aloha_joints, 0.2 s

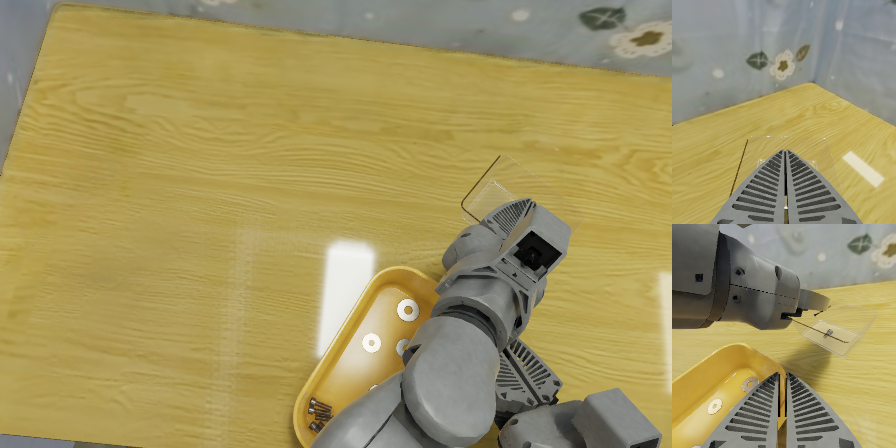R joints -124 2 -5 -158 5 -49 5, 376 -127 59, 81 22 -54, 11 -97 -23, 7. L joints 61 4 40 -121 -17 68 9, 516 -191 85, 62 -56 -55, -67 -74 0, 0. Camera 341 87 655, 28 -7 -96, -5 -100 6
[1.062, 0.077, 0.698, -2.112, -0.297, 1.183, 0.151, 0.00, -2.163, 0.033, -0.086, -2.749, 0.093, -0.850, 0.090, 0.06]

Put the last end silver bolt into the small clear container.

[1.019, 0.079, 0.710, -2.080, -0.348, 1.185, 0.172, 0.00, -2.163, 0.033, -0.086, -2.749, 0.093, -0.850, 0.090, 0.02]
